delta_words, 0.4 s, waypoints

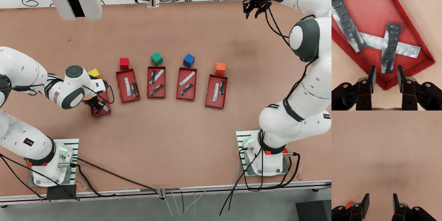R 441 964 953, 0 100 0, 100 0 4, 44. L -374 1179 528, -1 100 -2, 93 0 -38, 37. Camera 1214, 0 92 40, 100 0 0

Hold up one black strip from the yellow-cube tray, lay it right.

R right 0 tipaway 0 open 1 L right 1 down 2 away 2 tipaway 1 open 1
